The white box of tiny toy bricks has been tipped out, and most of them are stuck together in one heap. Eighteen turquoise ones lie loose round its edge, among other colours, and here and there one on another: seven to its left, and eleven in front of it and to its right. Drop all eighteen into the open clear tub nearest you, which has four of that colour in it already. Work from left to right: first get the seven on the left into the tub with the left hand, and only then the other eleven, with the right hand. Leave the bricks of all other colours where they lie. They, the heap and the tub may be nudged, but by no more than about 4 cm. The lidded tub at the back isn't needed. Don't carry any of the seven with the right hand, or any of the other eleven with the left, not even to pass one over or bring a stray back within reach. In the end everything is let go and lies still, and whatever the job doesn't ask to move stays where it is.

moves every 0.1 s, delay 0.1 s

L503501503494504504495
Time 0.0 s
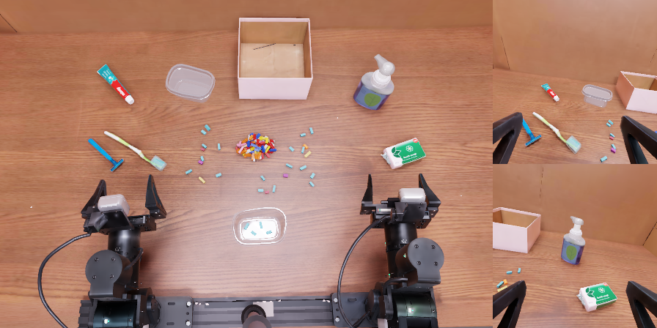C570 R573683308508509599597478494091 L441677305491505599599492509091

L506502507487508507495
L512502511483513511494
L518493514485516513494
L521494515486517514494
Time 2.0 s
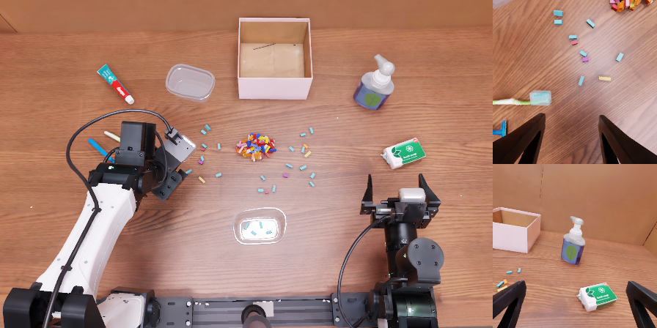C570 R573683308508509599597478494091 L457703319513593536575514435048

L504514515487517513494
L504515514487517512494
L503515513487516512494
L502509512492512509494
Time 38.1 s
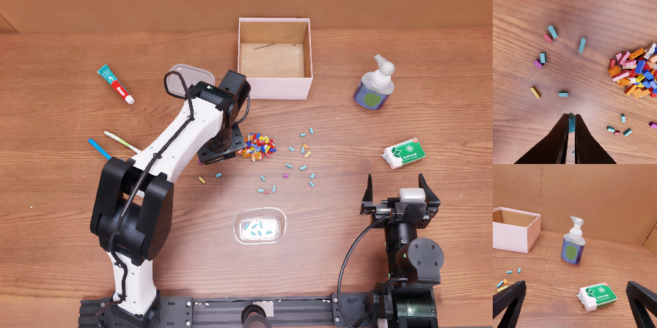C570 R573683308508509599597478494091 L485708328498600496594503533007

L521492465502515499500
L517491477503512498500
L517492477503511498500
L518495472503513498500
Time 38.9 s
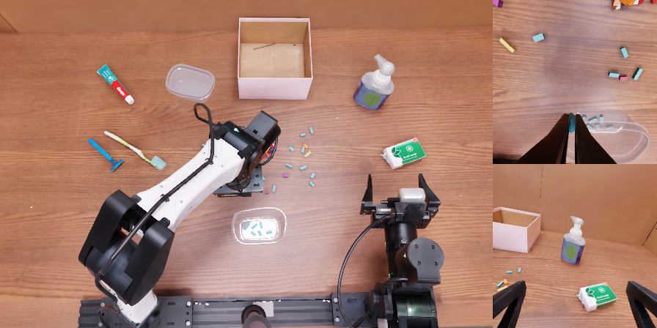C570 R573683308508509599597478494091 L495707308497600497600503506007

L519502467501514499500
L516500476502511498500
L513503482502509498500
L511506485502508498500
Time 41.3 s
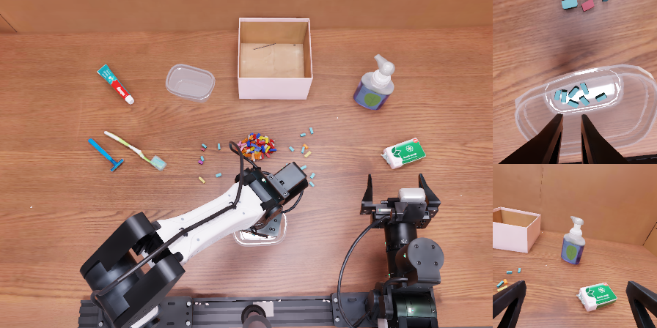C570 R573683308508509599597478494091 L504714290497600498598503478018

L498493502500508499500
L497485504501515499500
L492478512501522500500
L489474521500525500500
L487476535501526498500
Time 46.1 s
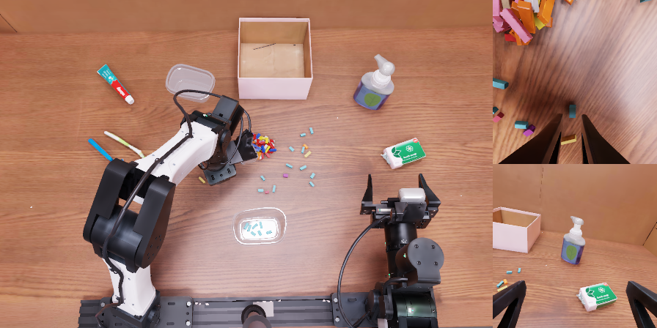C570 R573683308508509599597478494091 L481723323499600501540501409018

L500510499498498501500
L501509500
L501507500
L501503501500499500495
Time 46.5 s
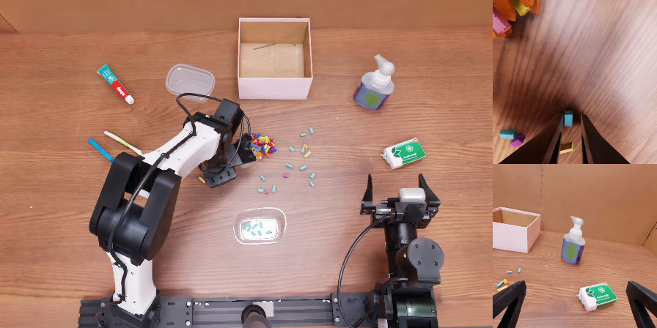C570 R573683308508509599597478494091 L481726322497600498541499409018

L502503502501499499495
L502503502501499499494
L502502501500498499495
L501502500500498499495
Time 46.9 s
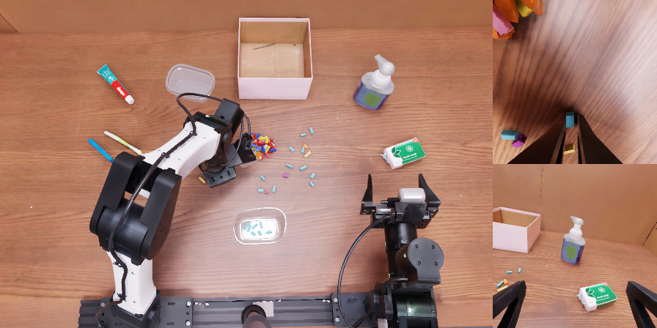C570 R573683308508509599597478494091 L481726323497600498541500409010

L501502500
L502502500
L501502499
L501502499
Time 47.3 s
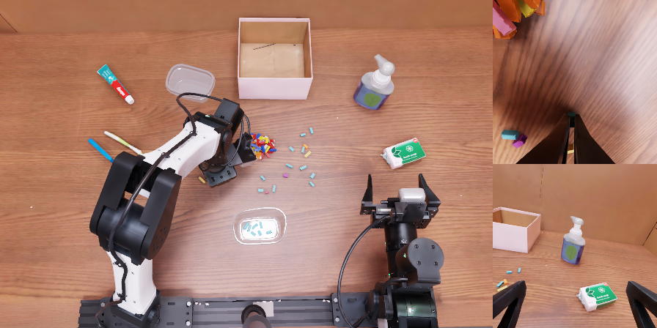C570 R573683308508509599597478494091 L481726323497600498542500409005

L502496501502500499500
L503490504504500498500
L503482503505500497500
L502474502505500497500
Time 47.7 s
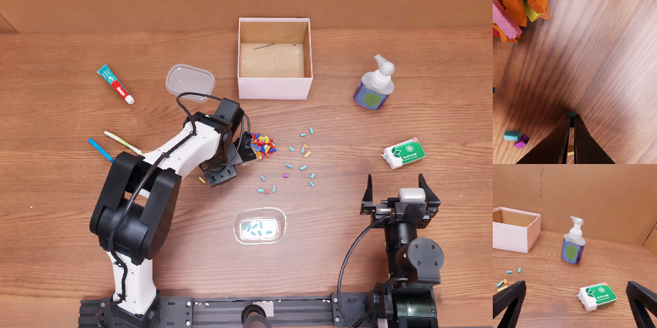C570 R573683308508509599597478494091 L481726324498600499543500410005

L501464499506500497500
L500456496506501497500
L500464496505501497500
L501476498504501498500
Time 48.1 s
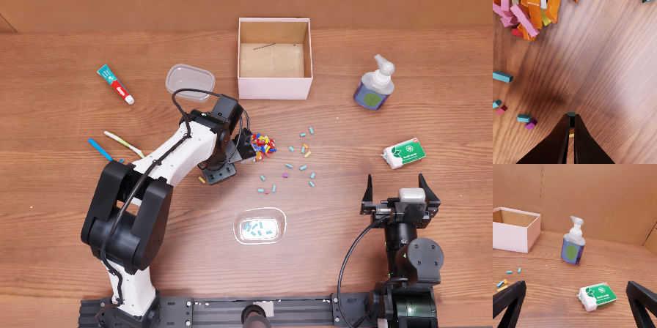C570 R573683308508509599597478494091 L481719324499600503543503410005

L501485499503501498500
L501488498
L500488498
L501488498
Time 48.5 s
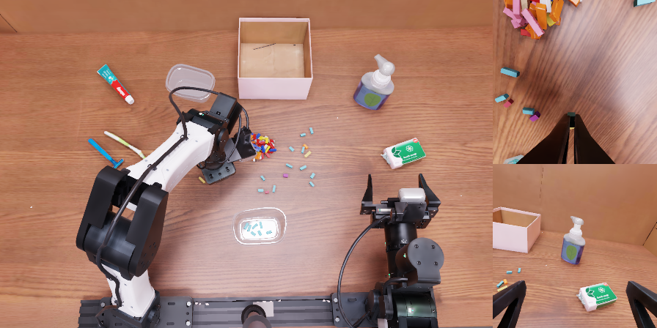C570 R573683308508509599597478494091 L481717324500600504543504410005

L500489497
L500494497
L499499497
L499502496
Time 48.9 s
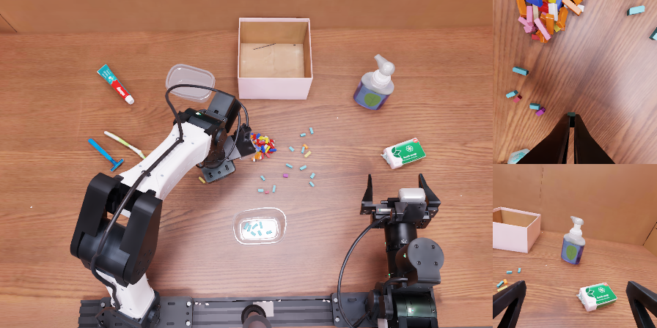C570 R573683308508509599597478494091 L481714324501600507543506410005

L499502496
L499502498
hold
hold
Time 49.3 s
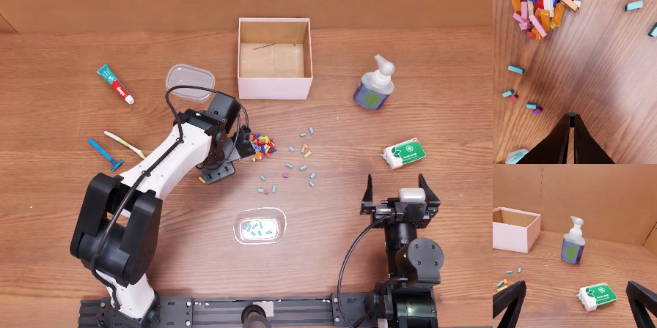C570 R573683308508509599597478494091 L481714323501600506542505410005

hold
L507492491499492500500
L513484481498485500500
L520480474499480500500
L527480472500479499500
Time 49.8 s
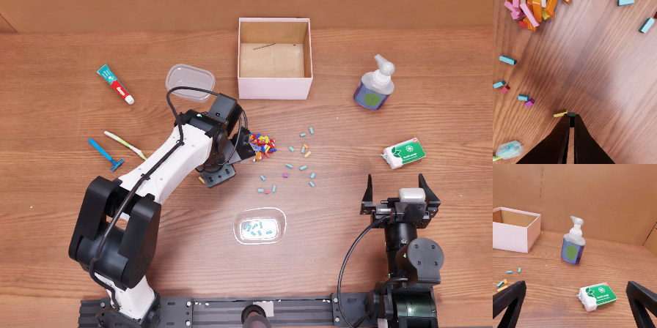C570 R573683308508509599597478494091 L482712319500600503548503412005

L524485474500480499500
L522491471499479500500
L524495468499478500500
L523496470499480500500
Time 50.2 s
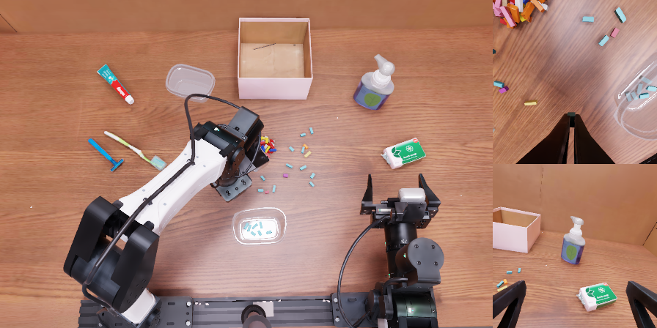C570 R573683308508509599597478494091 L490707310500600503562502421005

L523500469499479501500
L521504470499479501500
L520506471499480501500
L514504481500484500500
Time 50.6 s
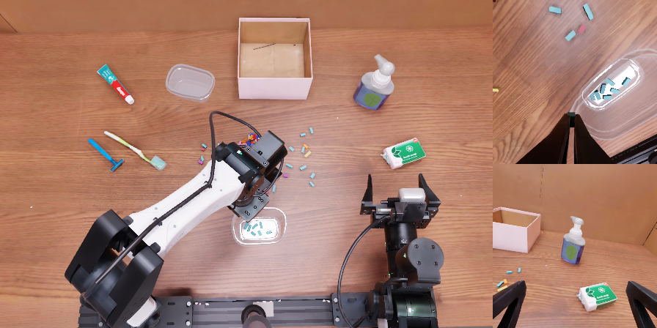C570 R573683308508509599597478494091 L497707299498600500573501432005

L512506488501485500500
L511509492501487500500
L510511491501489500500
L508512492500490500500
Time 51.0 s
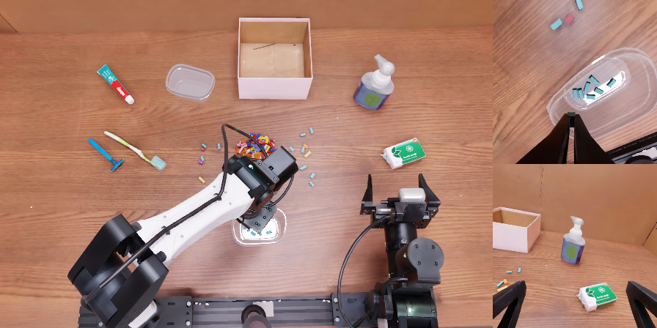C570 R573683308508509599597478494091 L500709294498600500581501442005

L507512493500492501500
L507510494500493501500
L507511494500494501500
L506512494500494501500
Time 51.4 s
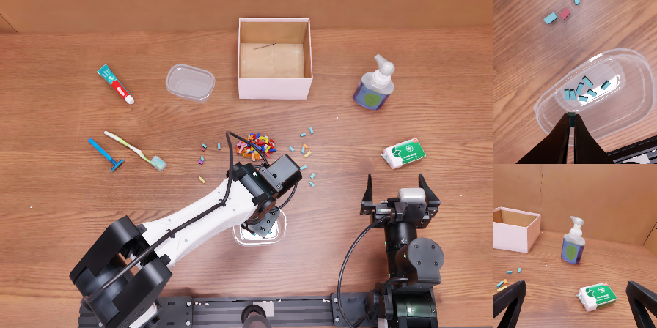C570 R573683308508509599597478494091 L502711292499600500585501448005

L506513494499494502500
L505511496499496502500
L504510498500497502510
L503509499500498502510
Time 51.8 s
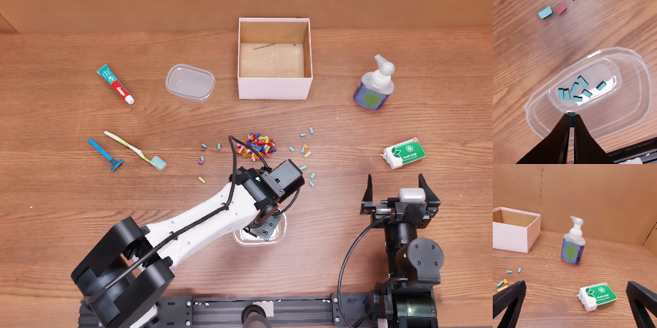C570 R573683308508509599597478494091 L503712290499600500587500451007

L502509498499499502506
L502509499
L502509499
L501507499
